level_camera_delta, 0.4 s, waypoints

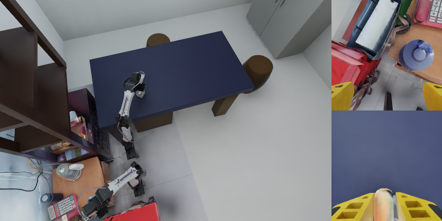R -201 1248 797, 19 82 53, 95 -2 -31, 21. L -424 1250 -98, -38 86 -34, -67 0 75, 70. Camera 1568, 0 91 42, 100 0 0

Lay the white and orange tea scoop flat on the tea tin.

R496512501497497503495 L500501500499500500501
